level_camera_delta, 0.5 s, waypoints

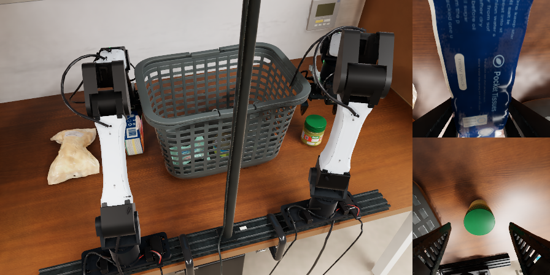R 343 675 842, 0 99 12, 100 -1 2, 96. L -252 745 894, 7 100 7, 97 -8 21, 49. Camera 791, 0 68 73, 100 0 0

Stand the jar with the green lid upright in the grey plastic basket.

R497565493492500502501 L495459501500501499457
